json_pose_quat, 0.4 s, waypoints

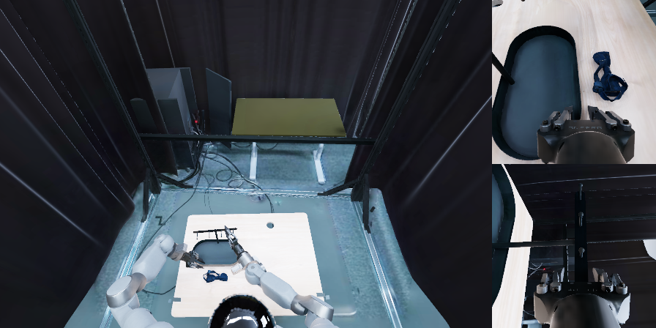R 610 130 174, 84 54 1, 2 -5 100, 54. L 470 266 17, -4 -57 -82, -100 7 1, 28. Camera -52 -22 1440, 68 2 -73, 0 -100 -3
{"right": {"position": [0.610, 0.130, 0.174], "rotation": [0.324, 0.353, 0.607, 0.634], "gripper": 0.054}, "left": {"position": [0.470, 0.266, 0.017], "rotation": [0.222, 0.651, -0.696, 0.204], "gripper": 0.028}}

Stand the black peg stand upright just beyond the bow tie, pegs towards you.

{"right": {"position": [0.582, 0.108, 0.178], "rotation": [0.327, 0.352, 0.605, 0.635], "gripper": 0.055}, "left": {"position": [0.470, 0.274, 0.053], "rotation": [0.224, 0.647, -0.699, 0.206], "gripper": 0.030}}
